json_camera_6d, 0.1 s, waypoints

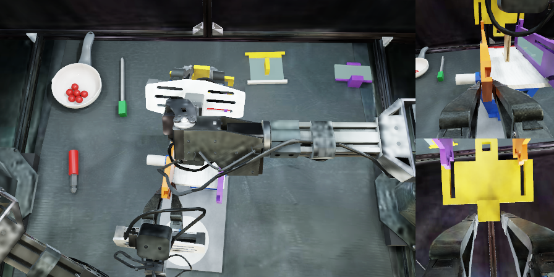R -11 -116 681, 7 -51 86, -99 -10 3, 28. L -72 92 710, 9 -87 48, 100 8 -4, 10. Camera 868, -1 -35 -94
{"right": {"position": [-0.011, -0.116, 0.681], "rotation": [-0.071, 0.857, 0.510, -0.995, -0.099, 0.027], "gripper": 0.028}, "left": {"position": [-0.072, 0.092, 0.710], "rotation": [0.002, -0.483, -0.875, 0.996, 0.082, -0.043], "gripper": 0.010}}

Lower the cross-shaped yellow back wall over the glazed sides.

{"right": {"position": [-0.010, -0.113, 0.686], "rotation": [-0.060, 0.860, 0.507, -0.995, -0.093, 0.040], "gripper": 0.001}, "left": {"position": [-0.072, 0.092, 0.711], "rotation": [-0.001, -0.483, -0.875, 0.995, 0.083, -0.047], "gripper": 0.000}}
